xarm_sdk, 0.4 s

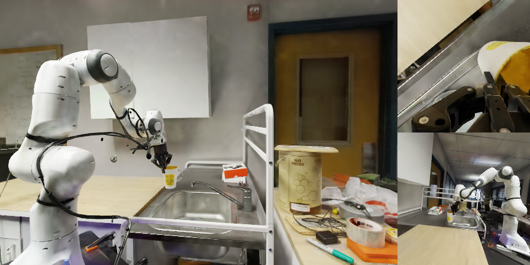R 553 195 295, 18 -1 -98, 98 -11 18, 7. Camera -134 -677 557, 75 66 -4, 66 -75 -1
arm.set_servo_cartesian([552.6, 195.4, 295.2, 169.9, -0.7, 83.5])
arm.set_gripper_position(72)

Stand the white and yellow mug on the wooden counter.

arm.set_servo_cartesian([524.1, 327.4, 302.7, 170.8, 0.0, 82.8])
arm.set_gripper_position(2)
